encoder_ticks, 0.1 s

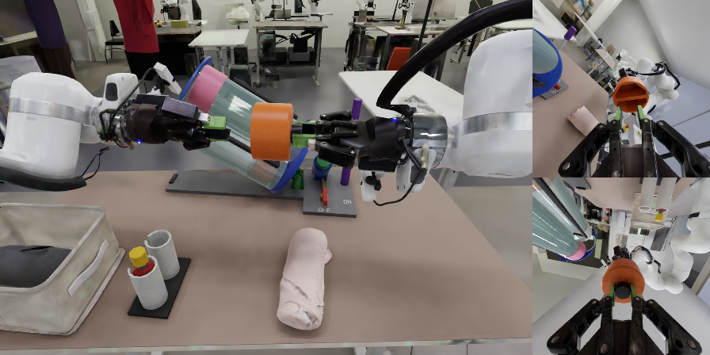R joints 26 -34 -9 -155 100 115 47, 369 -94 339, 15 99 0, -98 15 -15, 33. L joints -20 -12 6 -137 -91 95 68, 395 45 338, -16 -99 -1, -52 8 85, 34. Camera -94 -39 568, 82 1 -57, 0 -100 -2
2340,1658,1942,282,3188,3362,2583,33,1826,1910,2119,494,1013,3133,2820,34

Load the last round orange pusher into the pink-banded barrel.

2340,1658,1942,282,3188,3362,2583,0,1826,1907,2118,492,1011,3136,2943,35
